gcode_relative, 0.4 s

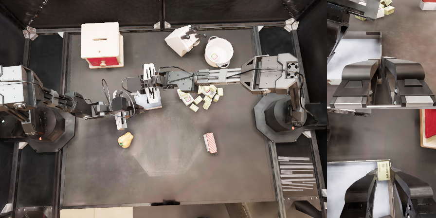R 153 108 30, 18 60 -78, 95 9 30, 19. L 54 95 27, 10 -90 -43, -99 -11 1, 1. Camera -146 15 917, 22 -1 -98, -4 -100 0

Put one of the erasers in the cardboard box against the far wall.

T1 G91 G1 X0.0 Y-0.3 Z-1.8 A0.0 B-0.1 C0.2 S33.7
T2 G91 G1 X0.0 Y0.0 Z0.0 A0.0 B0.0 C0.0 S0.0
